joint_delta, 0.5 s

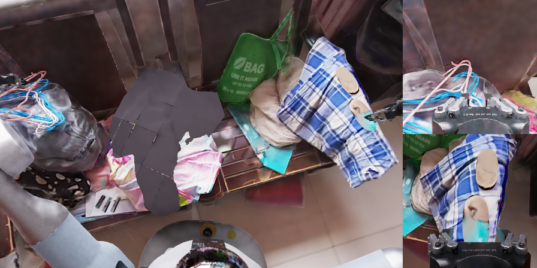R joints 73 37 -136 60 79 -28 -52, 565 -544 329, 27 15 -95, 52 -85 1, 77. L joints 105 56 5 -52 -142 32 52, 558 648 388, 40 -5 -91, 9 -99 10, 24. Camera 132 20 1319, 30 2 -95, 7 -100 0

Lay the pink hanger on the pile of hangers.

R558505439533517507498501 L498512528493483494516499
